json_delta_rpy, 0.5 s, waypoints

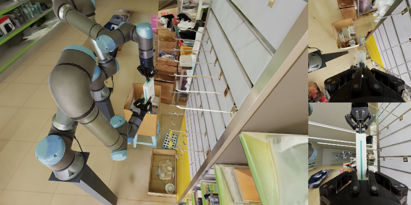R 391 158 1264, 33 93 18, 94 -34 0, 29. L 395 181 1402, 4 3 -100, 94 -35 3, 3. Camera 477 -543 2009, -4 66 -75, 100 7 0

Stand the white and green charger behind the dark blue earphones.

{"right": {"position": {"x": 0.1, "y": -2.0, "z": 2.0}, "rotation": {"roll": 0.0, "pitch": -0.1, "yaw": -0.1}, "grip": 0.89}, "left": {"position": {"x": 0.0, "y": 0.0, "z": 2.0}, "rotation": {"roll": 0.0, "pitch": 0.1, "yaw": -0.1}, "grip": 0.00}}
